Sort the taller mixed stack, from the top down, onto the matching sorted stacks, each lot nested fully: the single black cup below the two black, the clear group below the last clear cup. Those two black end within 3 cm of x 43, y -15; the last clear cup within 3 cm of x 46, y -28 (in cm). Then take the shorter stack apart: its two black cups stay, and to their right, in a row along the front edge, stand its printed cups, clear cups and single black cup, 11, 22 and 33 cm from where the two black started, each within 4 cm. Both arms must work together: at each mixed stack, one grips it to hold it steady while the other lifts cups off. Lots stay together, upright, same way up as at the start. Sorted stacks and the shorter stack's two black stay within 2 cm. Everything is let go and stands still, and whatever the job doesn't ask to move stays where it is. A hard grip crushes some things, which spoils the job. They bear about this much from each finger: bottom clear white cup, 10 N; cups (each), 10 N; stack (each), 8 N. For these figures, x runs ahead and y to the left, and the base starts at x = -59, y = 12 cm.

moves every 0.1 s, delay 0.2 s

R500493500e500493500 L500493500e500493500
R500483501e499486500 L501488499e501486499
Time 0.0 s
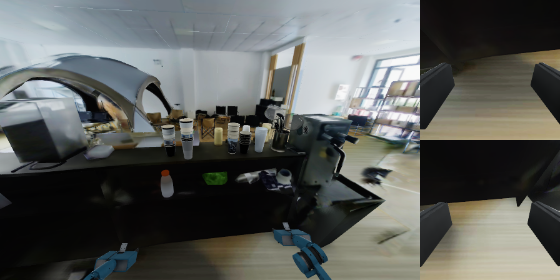C521 R604697390501566575600498500072e610659258 L392711372497567574600503501072e389663240 E500521

R500480501e499482500 L502484499e501483500
R500481501e500482500 L501484499e501483500
R500480501e500482501 L500484499e500483500
R500480501e500482501 L500483500e500482500
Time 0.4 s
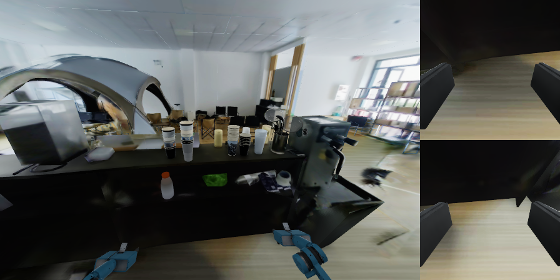C521 R605694392501566575600498501072e612657260 L393707373496567574600503502072e391660240 E500521

R500481501e500482500 L501483500e500482500
R500480501e500482501 L501483499e501482500
R500480501e499483501 L500483499e501483499
R500481501e499483500 L500483500e500483500
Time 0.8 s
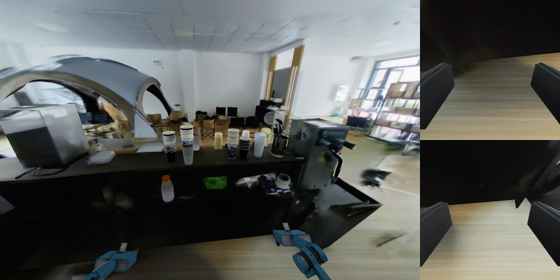C521 R603692390501566575600498501072e611655259 L391705371496567574600503502072e390658239 E500521

R500481501e500482500 L500483500e500482500
R500480501e500482500 L500484499e500482500
R500480501e500482501 L501483499e500482500
R500480501e500482500 L501483500e501482500
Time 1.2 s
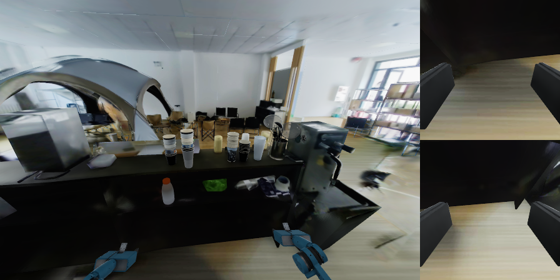C521 R606694389501566575600498500072e612657257 L393707370497567574600504501072e391660238 E500521

R500480501e499482500 L500483500e501482500
R500481501e499483500 L500483499e500483500
R500481501e500483500 L501483499e500483500
R500480501e500482500 L501483500e500482500
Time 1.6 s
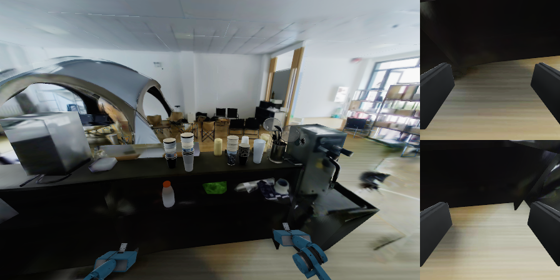C521 R607698390501566575600498500072e614661259 L395712371497567574600504502072e393664239 E500521

R500480501e500482500 L500483500e500482500
R500481501e500482500 L500483500e501482500
R500481501e500483500 L500484499e501483500
R500480501e499483500 L501483499e500483500
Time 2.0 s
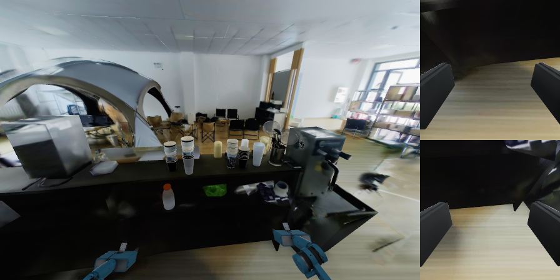C521 R604696395500566575600498501072e612659263 L392709375496567574600503502072e391662243 E500521

R500480501e499482500 L501483500e500482500
R500480501e500482500 L501483500e500482500
R500481501e500482500 L500483499e500482500
R500481501e500482500 L500484499e501483500
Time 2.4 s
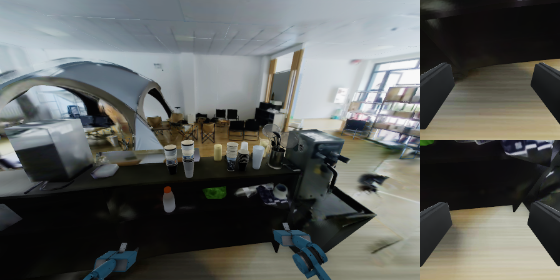C521 R604695391501566575600498500072e610658260 L391708373497567574600503501072e389661241 E500521

R500480501e500482500 L500483500e501483500
R500486501e499489500 L501489500e500489500
R500493501e499495500 L501496500e500495500
R500498501e500499500 Le500499500
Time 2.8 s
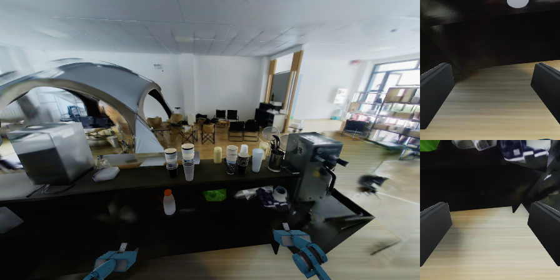C521 R603700388500566575600498502072e612663256 L391713367496567574600504503072e391666235 E500521

R500498501e500499500 Le501499499
R500498501e499499500 Le501499499
Re500499500 Le500499499
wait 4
L507496497501501500500
L515491495502503499500
L526486492502505498500
L533482490503506498500
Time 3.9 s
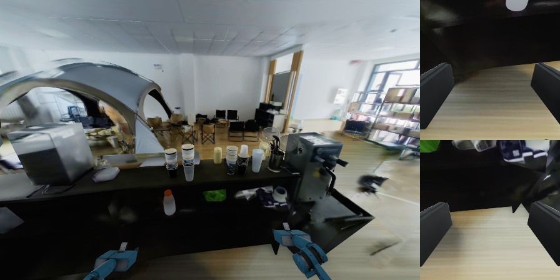C521 R604700388500566575600498501072e612663256 L393711367496566575600503502072e392666234 E500521

L543476487505507498500
L549473485506509498500
L552472484505510497500
L553471483505509497500
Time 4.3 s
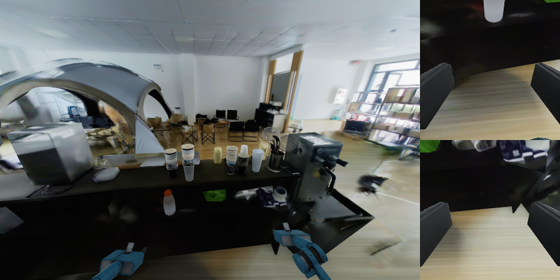C521 R604700388500566575600498501072e612663256 L409702363506561579600501492072e395666228 E500521

L554471483506509497500
L553471483506510497500
L554470483506510497500e506500492
L554470483506509497500
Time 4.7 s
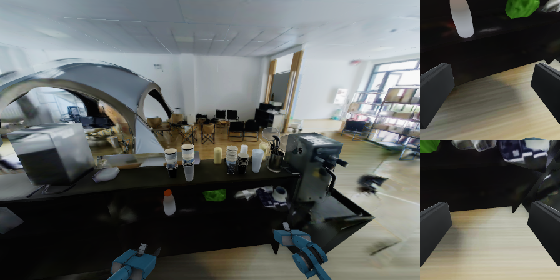C521 R604700388500566575600498501072e612663256 L432690356520554582597499477072e400666222 E500521

L554470483505510497500
L553470484505510497500e489502510
L553469485506509498500
L553470484506510498500
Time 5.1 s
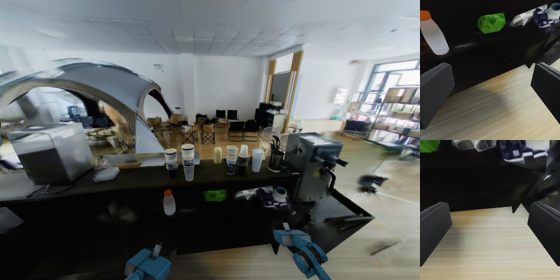C521 R604700388500566575600498501072e612663256 L456677349534546582593497463072e403667220 E500521

L554469483506510497500
L553469483506510497500
L552470484506509497500
L551470485506509497500
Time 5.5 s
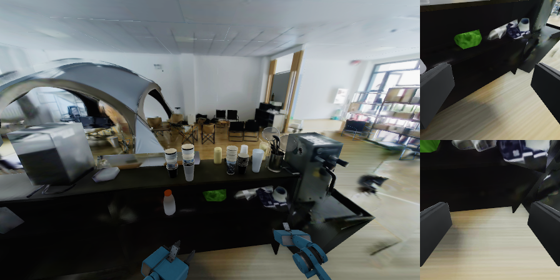C521 R604700388500566575600498501072e612663256 L479664342547537580586498450072e402667226 E500521

L545474487505508498500
L536479489504507498500
L528483491503505498500
L519488494502503499500e516498499
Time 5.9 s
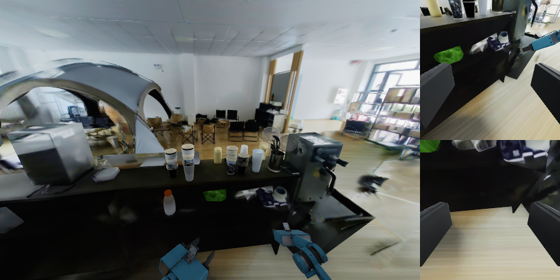C521 R604700388500566575600498501072e612663256 L499653337558529576579499439072e410668229 E500521

L510494497e511498497
L503498500
hold
hold
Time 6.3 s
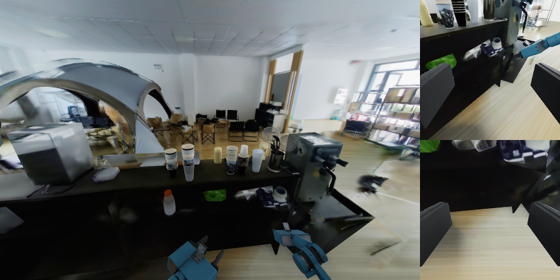C521 R604700388500566575600498501072e612663256 L506648335562526574577500436072e415667230 E500521

hold
R503499500e502500499
R511497501501502500500e506499498
R523493502503504500500e513498496
R535490502504505500500e520497494
R546485502506507499500e527496493
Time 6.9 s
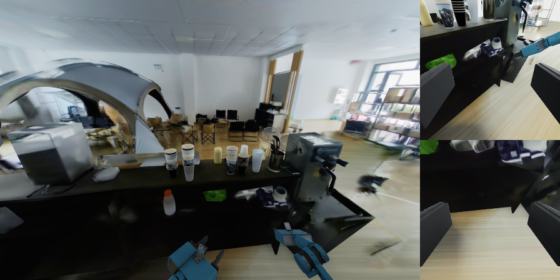C521 R607699388501565576600499499072e614662256 L506648335562526574577500436072e415667230 E500521

R556480502507508499500e532493491
R563474500508508499500e538491489
R569467499510509500500e542488487
R572460498512508499500e546484485
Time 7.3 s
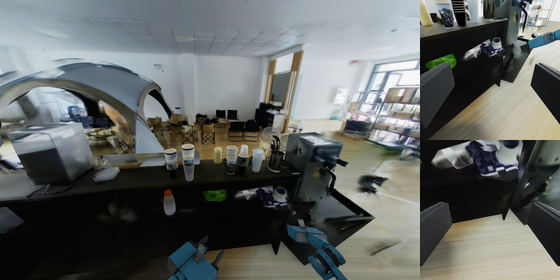C521 R627691390510557581599499489072e626660253 L506648335562526574577500436072e415667230 E500521

R573452496513507499500e549479484
R572444494513506499500e552474483
R568437493513504499500e552469482
R564429491514502499500e553463480
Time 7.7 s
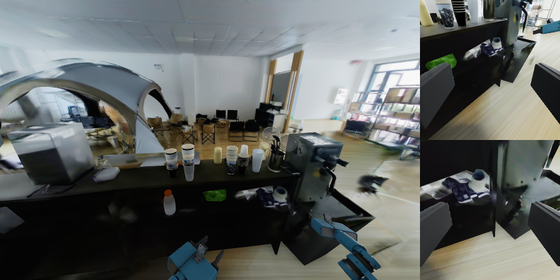C521 R657673390519541589597504477072e646652247 L506648335562526574577500436072e415667230 E500521

R557422489514501499500e552457478
R547418487513498498500e550451478
R535417486511495499500e546446478
R524416486509493499500e543440479
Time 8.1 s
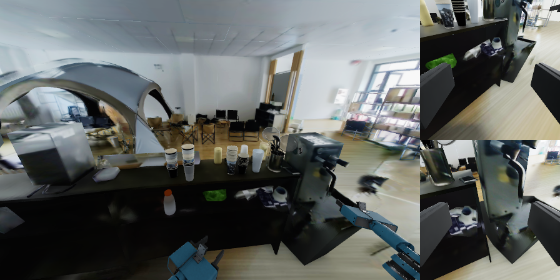C521 R682641387521522595597510476072e667636239 L506648335562526574577500436072e415667230 E500521

R512416486508491499500e538435479
R501420485505489499500e533431480
R489424485502488498500e528426481
R479431485500487499500e521423483
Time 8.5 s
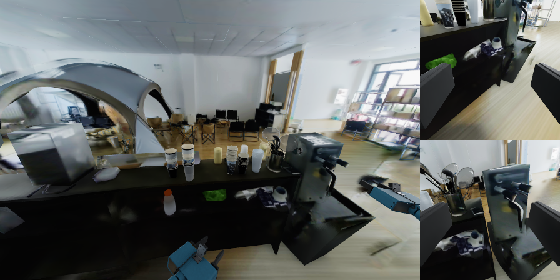C521 R690605381509508599599513490072e685610231 L506648335562526574577500436072e415667230 E500521

R471440485497486499500e514423486
R465448484493487499500e508419488
R459457483490488499500e501419490
R456467482487489498500e494423493
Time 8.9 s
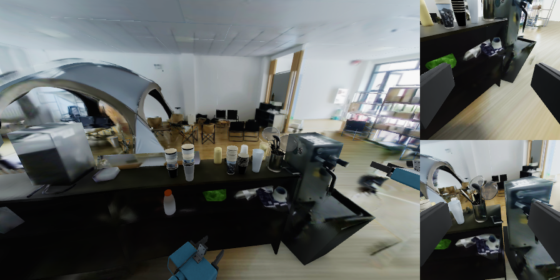C521 R680577375488510599599514510072e693578224 L506648335562526574577500436072e415667230 E500521

R455480482484490497500e488428496 Le497495498
R459485480484492497500e484429497 Le496491497
R459489479483494498500e478430499 L499497500
R462496478481497497500e474436501
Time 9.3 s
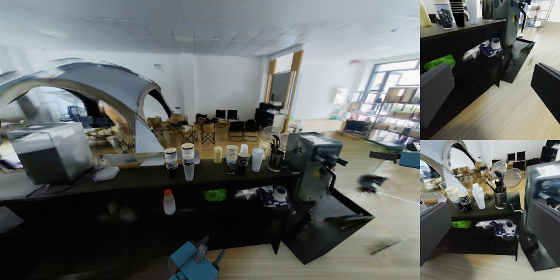C521 R661563366473530592596517523072e690545221 L507648335562525574576500436072e415667231 E500521

R466499478482499495500e471440503
R470504478482500495500e470447504
R474507477482502495500e468452505
R478507478484503495500e468457505
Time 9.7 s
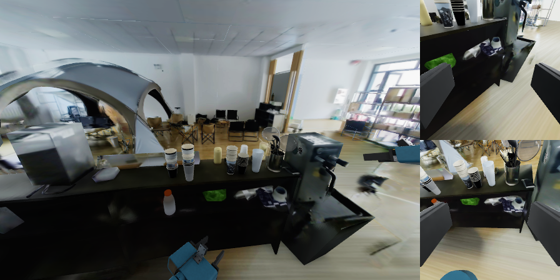C521 R645563356471555579596520522072e679519222 L506649335562526574577500436072e415667230 E500521

R482508479485503495500e469463505
R486507481487504495500e472469506
R489506483489504495500e474474505
R492505485491504496500e477479504
